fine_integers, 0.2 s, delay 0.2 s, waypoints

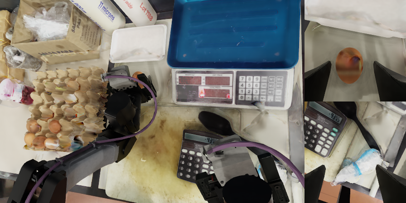R 253 -170 188, 60 24 -76, 37 -93 0, 81. L 512 153 35, 92 19 -34, 21 -98 0, 70. Camera 290 -200 744, 19 38 -90, 8 -92 -37
25301,-16984,18824,-27809,-5385,-10154,8063,51218,15329,3539,-24661,-2574,-17295,6960

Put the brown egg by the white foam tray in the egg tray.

25320,-16935,18854,-27790,-5426,-10204,8050,51247,15429,3581,-24509,-2734,-17351,3144
